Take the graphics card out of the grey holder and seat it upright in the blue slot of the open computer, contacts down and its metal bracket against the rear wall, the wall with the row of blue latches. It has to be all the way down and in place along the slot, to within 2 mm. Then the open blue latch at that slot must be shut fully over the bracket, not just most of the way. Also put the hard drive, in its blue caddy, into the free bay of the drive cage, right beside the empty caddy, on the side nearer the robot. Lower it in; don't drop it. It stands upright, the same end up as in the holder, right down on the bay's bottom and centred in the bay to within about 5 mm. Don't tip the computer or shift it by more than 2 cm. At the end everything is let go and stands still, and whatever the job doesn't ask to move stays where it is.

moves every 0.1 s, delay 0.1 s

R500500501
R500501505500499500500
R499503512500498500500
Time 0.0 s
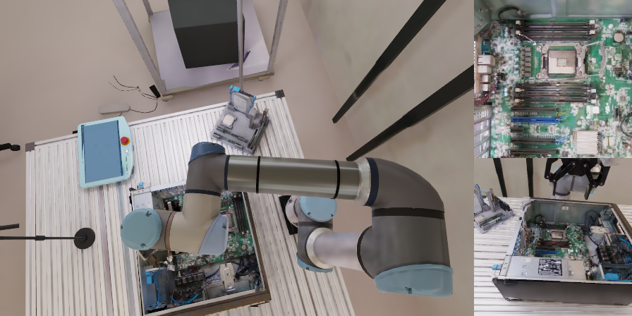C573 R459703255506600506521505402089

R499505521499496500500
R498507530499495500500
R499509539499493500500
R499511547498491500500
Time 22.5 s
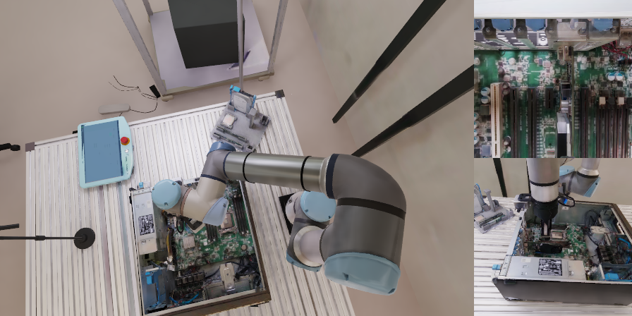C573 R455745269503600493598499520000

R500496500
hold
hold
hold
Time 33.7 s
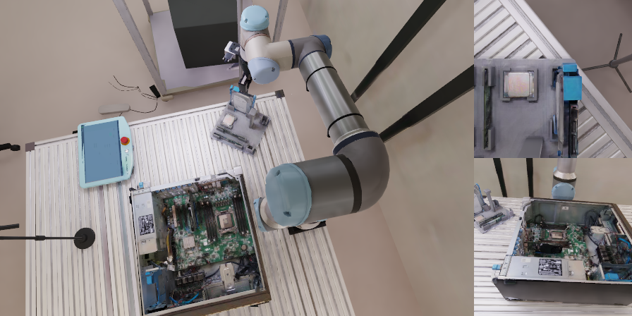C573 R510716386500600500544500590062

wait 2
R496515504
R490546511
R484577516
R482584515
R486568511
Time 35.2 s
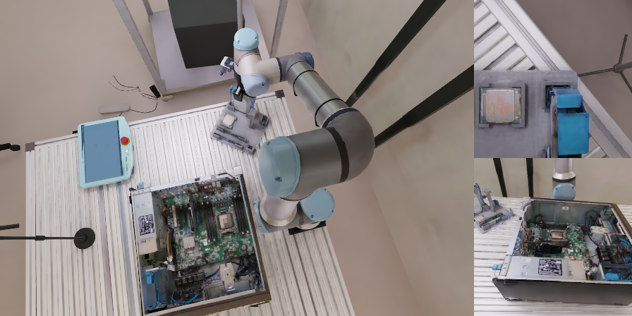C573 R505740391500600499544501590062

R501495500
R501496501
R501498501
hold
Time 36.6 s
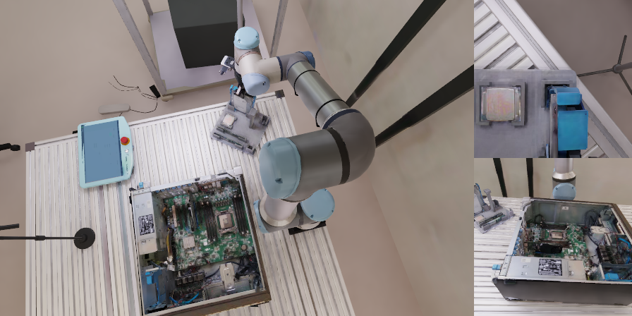C573 R506739391500600500544500590029

R500500500500500500474
R500500500500500500474
R500500500500500500474
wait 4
R500494500
R500488499
R500482499
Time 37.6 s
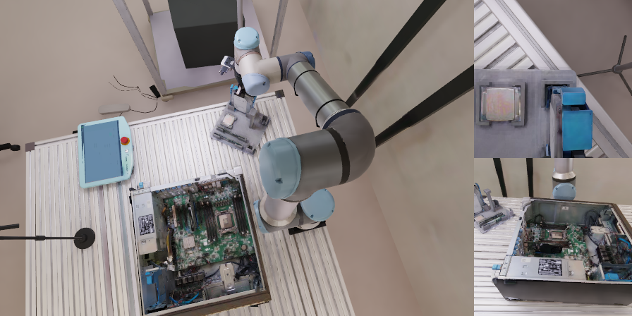C573 R506739391500600500544500590026

R499476500
R499479501
R499478501
R499477501
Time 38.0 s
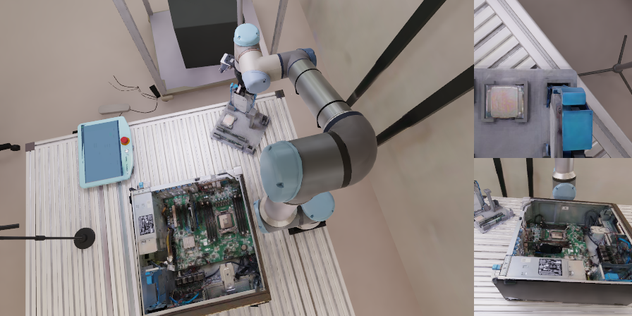C573 R506735390500600499544501590026

R500476501
R500474501
R500478501
R500484501
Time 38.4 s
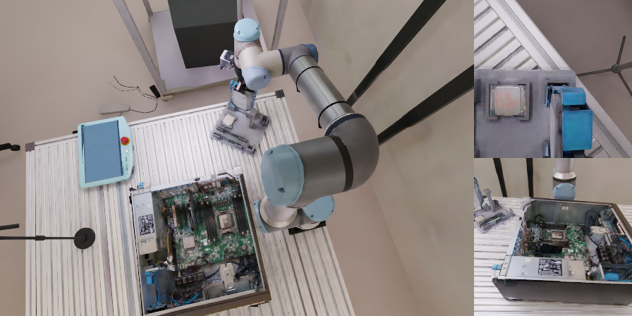C573 R506730390500600499544501590026

R500489501
R500493501
R500495501
R500496501
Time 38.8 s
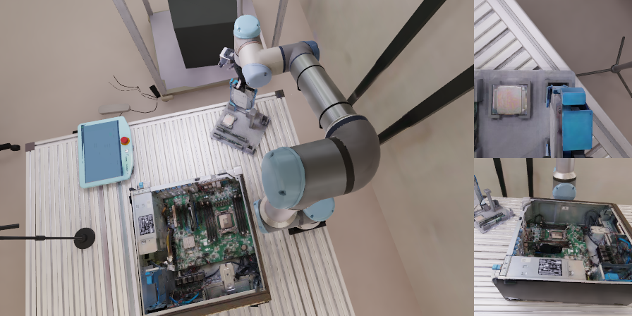C573 R506728390500600499543501590026

R500497501
R500498501
hold
hold
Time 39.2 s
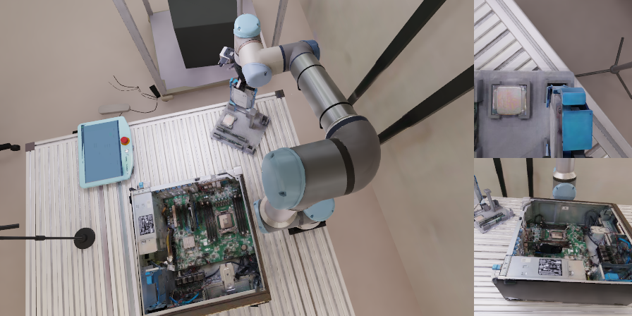C573 R506727390500600500544500590026

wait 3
R496499499
R486494496500502500490
R471486491500504500490
R453476483500507500490
R435467474500509500490
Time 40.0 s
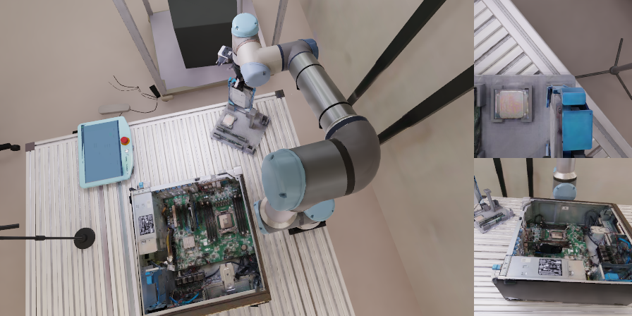C573 R503725390500600500545500589026

R420458463500511500490
R408451452499513500490
R401445439499514500490
R423457450499511499490
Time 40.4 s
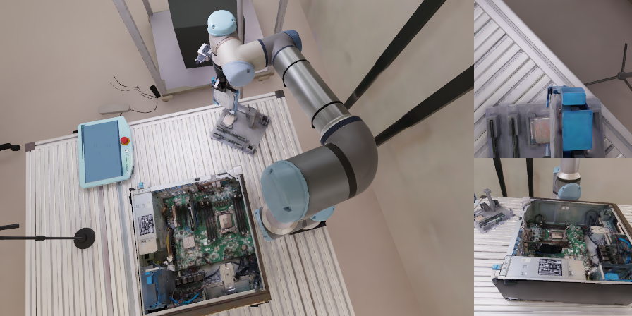C573 R488717384500600500552500586026

R423454441500511499490
R424452432500512500490
R422448422500513500490
R424446414500513500490
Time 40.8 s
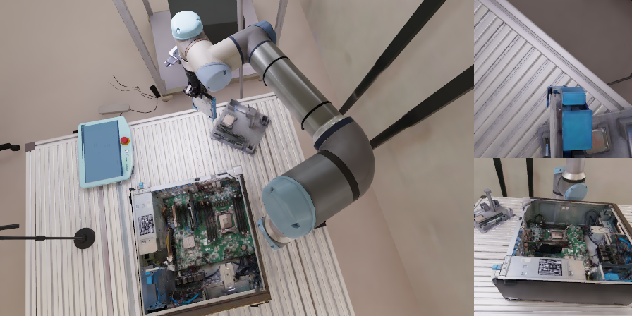C573 R465704368500600500561500579026

R431448412500513500490
R442453417500511500490
R455461428500510500490
R468471446500507500490
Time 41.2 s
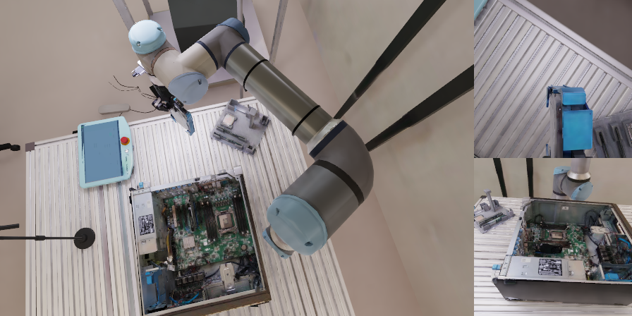C573 R448691348500600500569500572026

R480482464500505499490
R489490479
R494495489
R497498495
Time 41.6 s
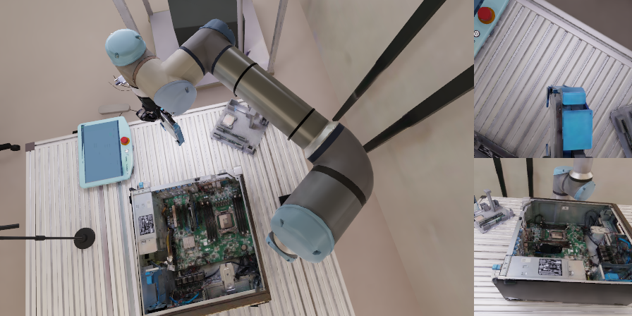C573 R442685338500600500573500568026

R499500498
hold
hold
hold
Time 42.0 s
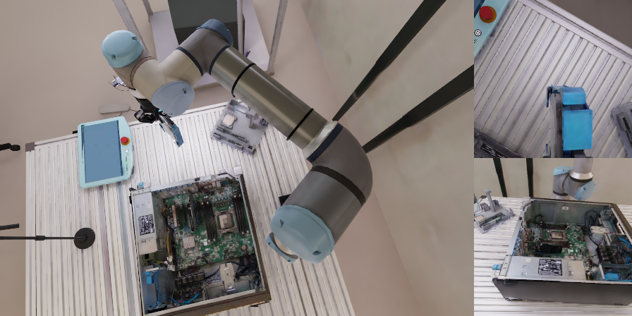C573 R442685336501600500573500568026

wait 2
R499501498
R495501491
R489502480500502500490
R481503466500504500490
R475505452500507500490
R469507437501509499490
R465508423501510499490
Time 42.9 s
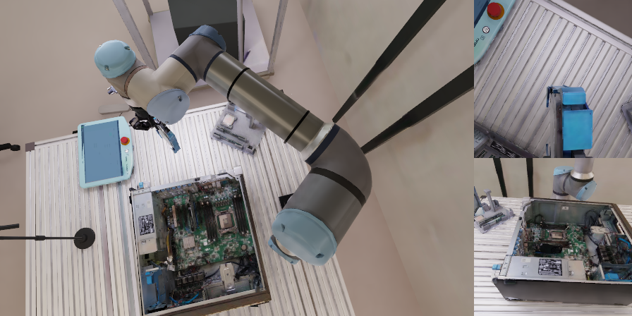C573 R438686329501600500575499566026

R463509409502512499490
R464509397502513499490
R466509386503514499490
R471510377503515500490
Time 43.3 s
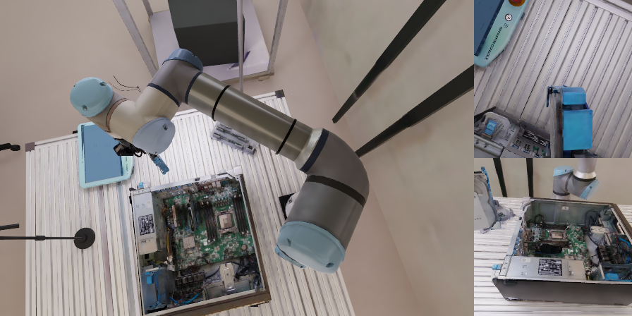C573 R429688309502600501581498559026

R476511369503515500490
R484508398502512500490
R490508395502512500490
R496509391503512501490
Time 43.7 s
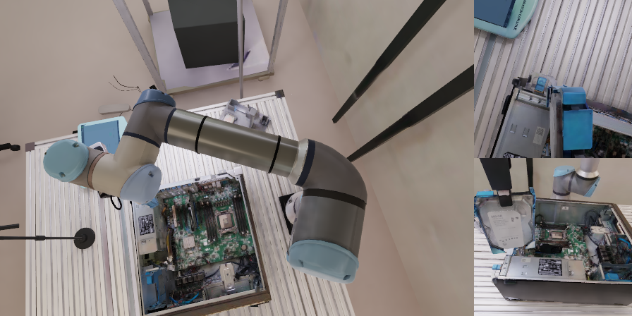C573 R423691280503600503587496549026

R501509380503514501490
R507510373503514502490
R514510371503515502490
R520510375503514502490
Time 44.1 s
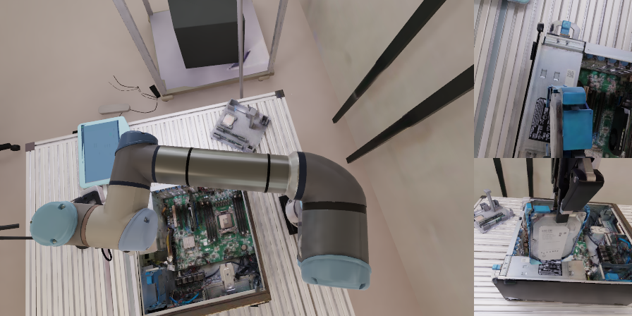C573 R423693253503600505592495539026

R525509383503513502490
R528509393503512502490
R529507406503511502490
R527506420502509502490
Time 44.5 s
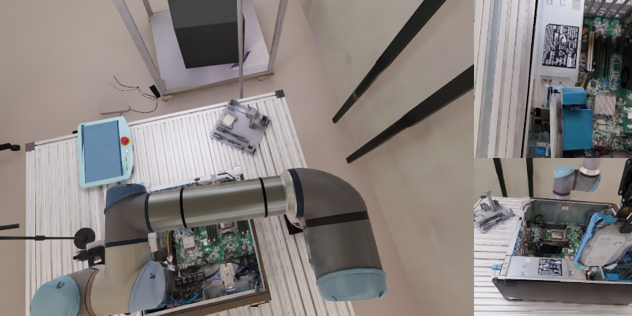C573 R429695224502600508596496528026

R523505436502508502490
R518503454501506502490
R511502471501504502490
R507501483
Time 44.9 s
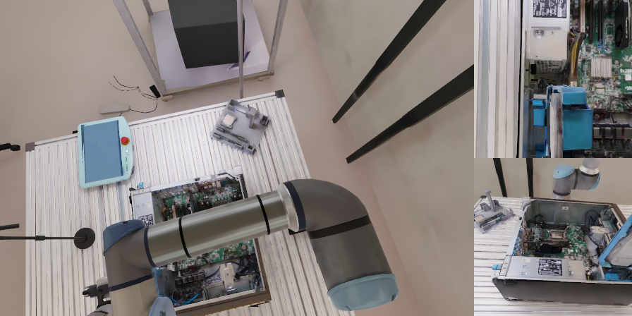C573 R434697208501600509598497521026

R503500491
R502500496
R501500498
hold
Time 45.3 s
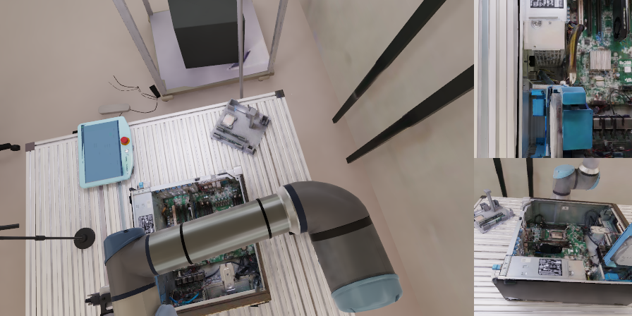C573 R435697205500600510598498520026

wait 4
R501505499499500499490
R501510499
R501513499
R501514499
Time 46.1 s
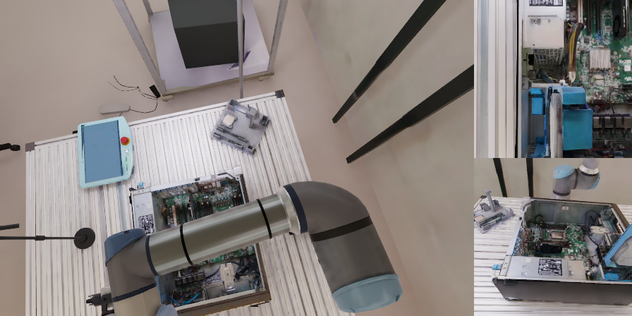C573 R436698204501600509598498520026

R500513500
R500512500
R500509499
R500507498
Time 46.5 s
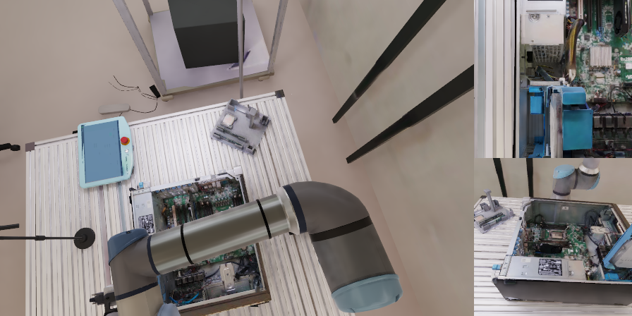C573 R436701204501600509598497520026

R500505497
R501503496
R501503496
R500504497
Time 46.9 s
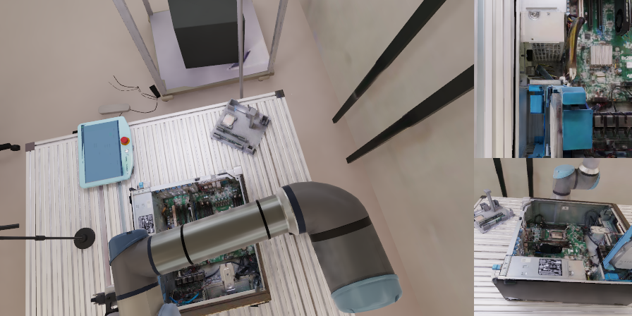C573 R436702204501600509598497520026

R500506499
R500508500498500499490
R499512504496500499490
R498515507494500498490
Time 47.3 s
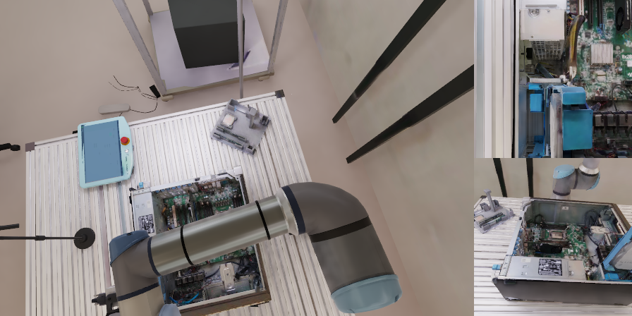C573 R436703203501600509598497520026

R498513507494500499490
R498514508494500499490
R498516507494500499490
R498518507495500499490
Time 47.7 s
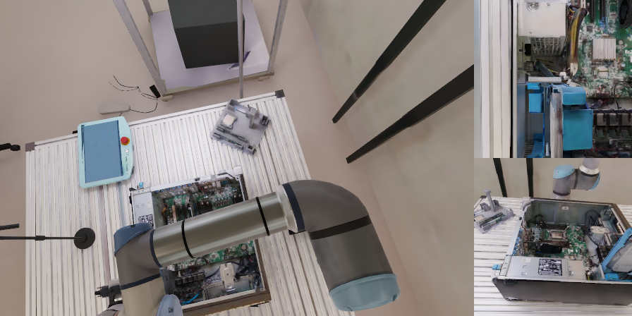C573 R436707205502600504598497520026

R499520505496500499490
R499522504
R500523502
R500524501
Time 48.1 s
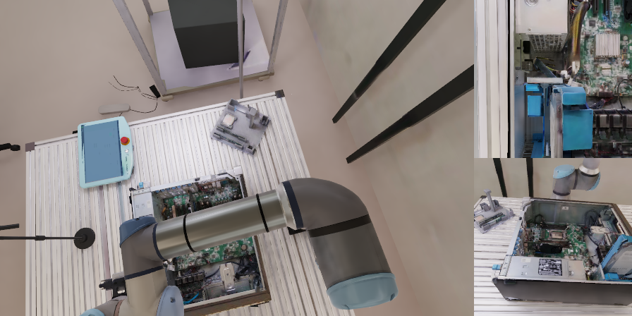C573 R435712206503600501598497520026

R500525501
R499522501
R499522501
R499522500
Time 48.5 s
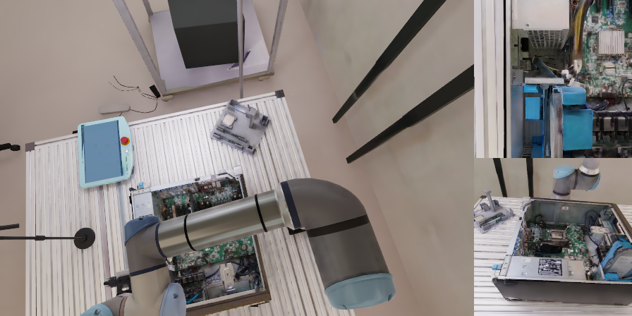C573 R436717206503600500598497520026

R500524500
R500524500
R500524500
R500523500
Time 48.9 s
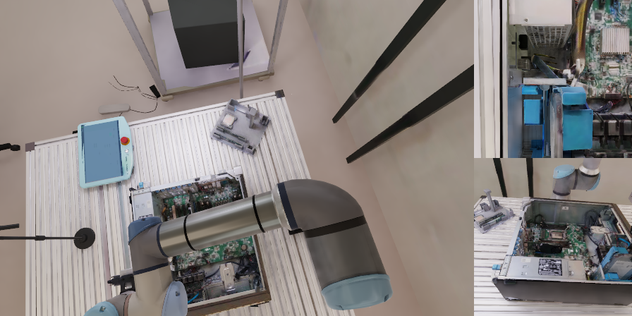C573 R435722206503600500598497520026

R500517500
R500516500
R500514500
R500514500
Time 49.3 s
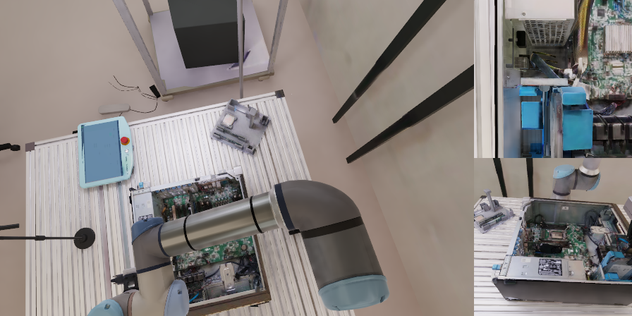C573 R435726206503600500598497520026

R500514500
R500514500
R500513500
R500512500
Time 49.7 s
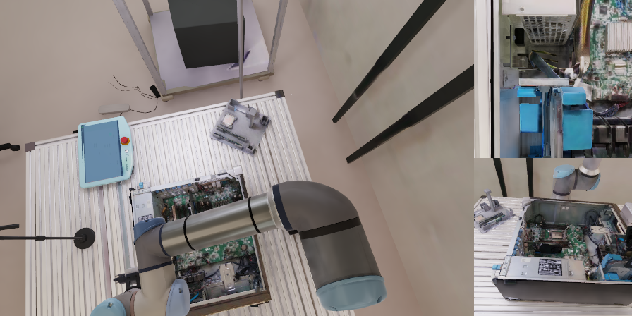C573 R435730206503600500598497520026

R500511500
R499510500
R499509500
R499508500
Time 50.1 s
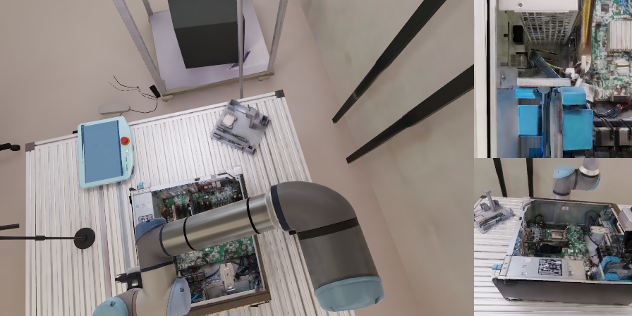C573 R436732206503600500598497520026

R500507500
R500506500
R500506500
R500506500
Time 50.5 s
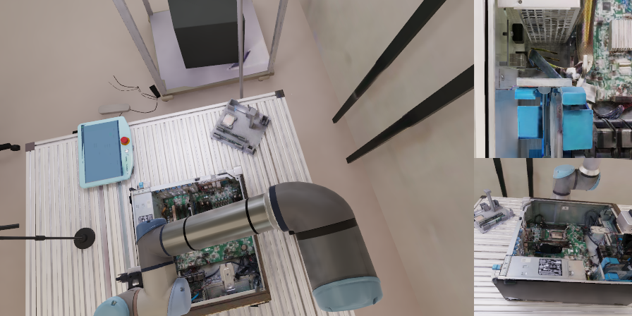C573 R435734206503600500598497520026

R500505500
R500505500
R500505500
R500505500
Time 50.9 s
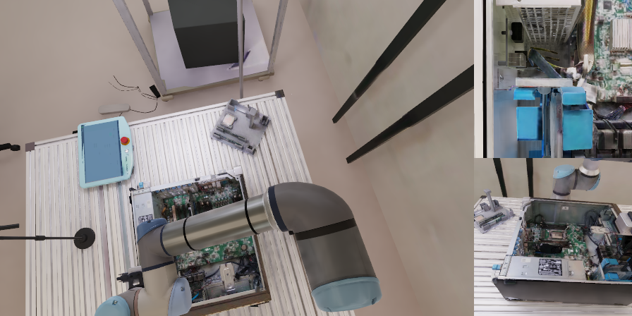C573 R435735206503600500598497520026

R500505500
R500505500
R500505500
R500505500
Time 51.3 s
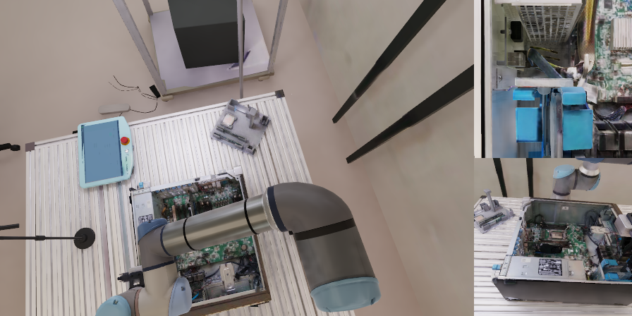C573 R435736206503600500598497520026

R500504500
R500503500
R500503500
hold
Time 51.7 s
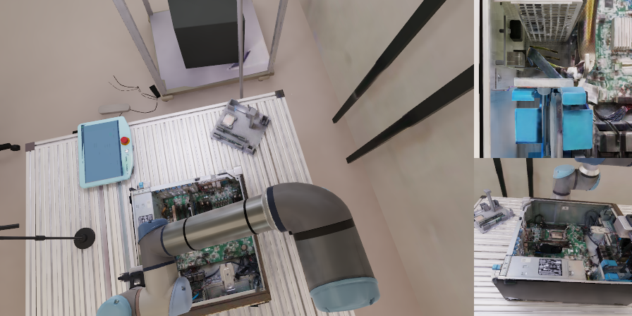C573 R435737206503600500598497520026

hold
hold
hold
hold
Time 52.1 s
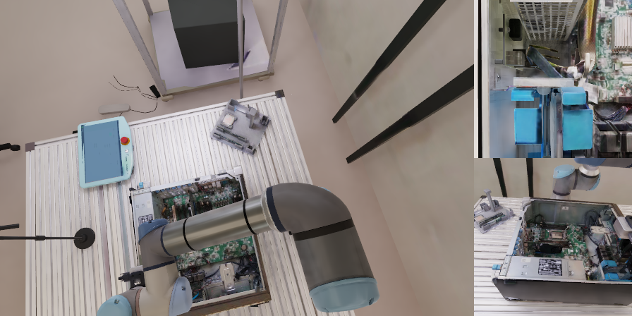C573 R435737206503600500598497520026

hold
R500500500500500500516
R500500500500500500516
R500500500500500500516
R500500500500500500516
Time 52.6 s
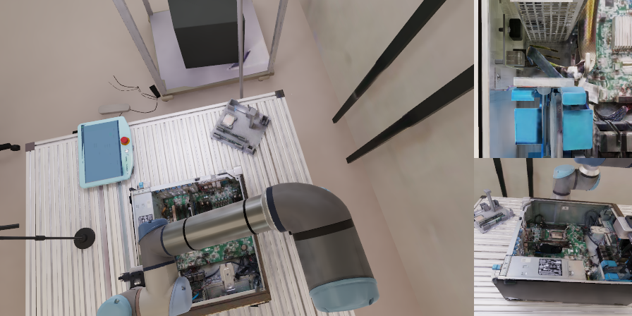C573 R435737206503600500598497520026

R500499500500500500510
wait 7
R500494500
R500488500
R500482500
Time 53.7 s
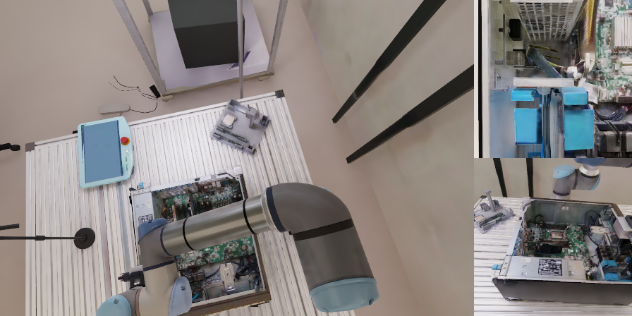C573 R435737206503600500598497520042

R500479500
R500481500
R500480500500500500528
R500479500500500500528
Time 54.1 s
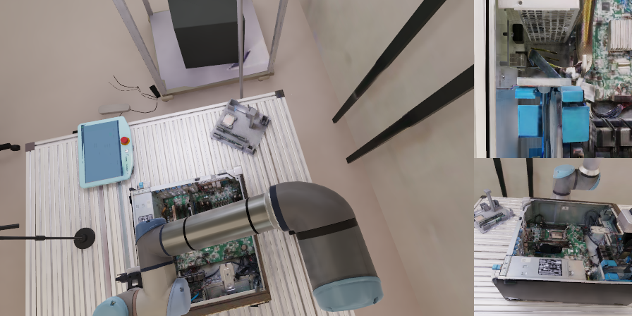C573 R435733206503600500598497520042

R500477500500500500528
R500476500500500500528
R500476500500500500514
R500475500
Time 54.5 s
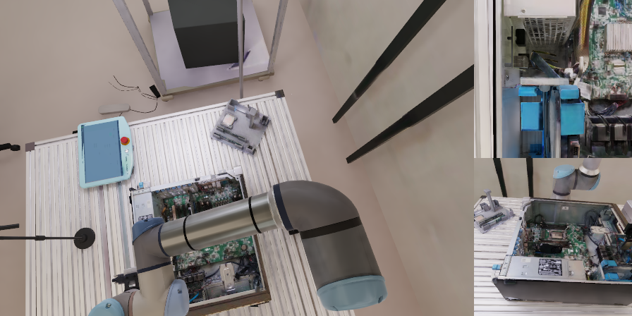C573 R435727206503600500598497520070

R500478500
R500484500
R500490500
R500495500
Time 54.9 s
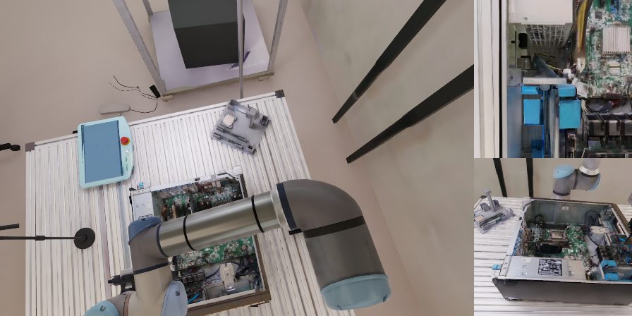C573 R435722206503600500598497520070

R500498500
hold
hold
hold
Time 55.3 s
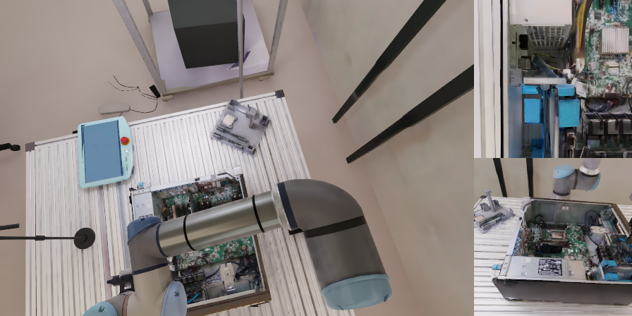C573 R435721206503600500598497520070

hold
hold
hold
hold
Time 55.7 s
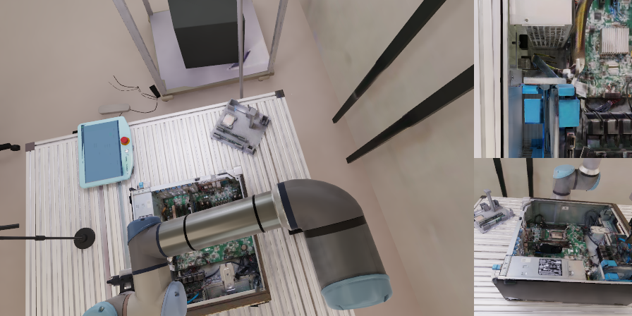C573 R435721206503600500598497520070

hold
hold
hold
hold
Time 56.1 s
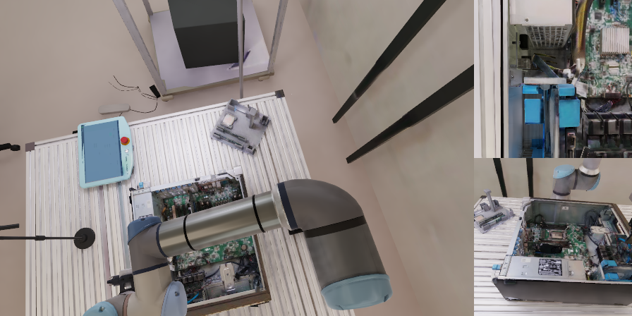C573 R435721206503600500598497520070

hold
hold
hold
